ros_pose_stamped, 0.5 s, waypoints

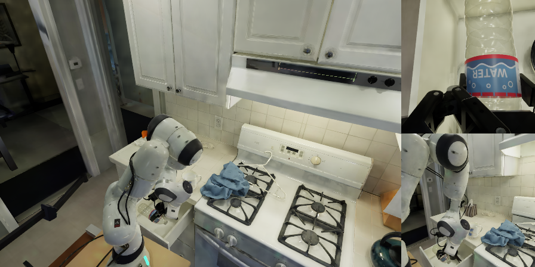R 272 97 -73, -14 55 -82, 97 -10 -23, 59. Camera -342 -504 980, 76 39 -52, 46 -89 0
pose: {position: {x: 0.2721, y: 0.0970, z: -0.0727}, orientation: {x: -0.730, y: -0.614, z: -0.130, w: 0.270}}
gripper: {position: 0.0591}

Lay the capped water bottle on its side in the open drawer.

pose: {position: {x: 0.2774, y: 0.1030, z: -0.1298}, orientation: {x: -0.733, y: -0.609, z: -0.133, w: 0.273}}
gripper: {position: 0.0190}
